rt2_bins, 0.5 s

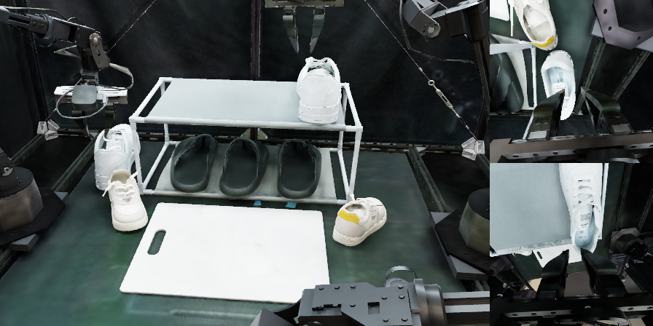R 209 -106 334, 0 -5 -100, -9 -99 5, 24. L 208 357 120, -1 8 -100, -27 96 8, 34. Camera -745 -72 582, 88 8 -48, 9 -100 1

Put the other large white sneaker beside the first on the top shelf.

0 128 128 128 128 128 128 154 128 131 89 128 128 128 109
